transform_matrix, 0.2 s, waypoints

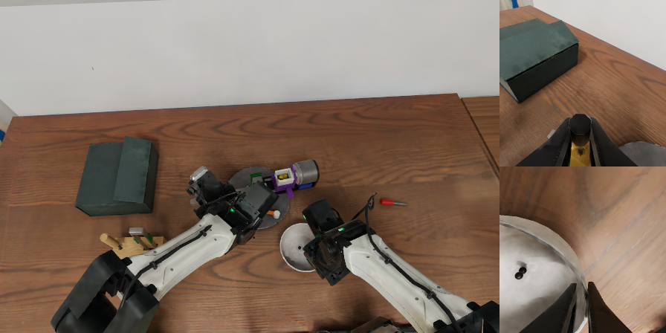R 183 -184 49, 0 0 -100, -85 -52 0, 10. L 365 101 158, 74 54 -41, 62 -78 9, 15. Camera 55 -3 819, 48 -3 -88, -6 -100 -1
right matrix: 0.523 -0.852 0.002 0.183 -0.852 -0.523 0.004 -0.184 -0.002 -0.004 -1.000 0.049; gripper: 0.010
left matrix: 0.273 0.620 0.736 0.365 0.320 -0.780 0.538 0.101 0.907 0.088 -0.411 0.158; gripper: 0.015

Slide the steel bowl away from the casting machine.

right matrix: 0.523 -0.852 -0.007 0.172 -0.852 -0.523 0.003 -0.194 -0.006 0.005 -1.000 0.049; gripper: 0.000
left matrix: 0.278 0.618 0.735 0.365 0.318 -0.782 0.537 0.100 0.906 0.085 -0.414 0.152; gripper: 0.000
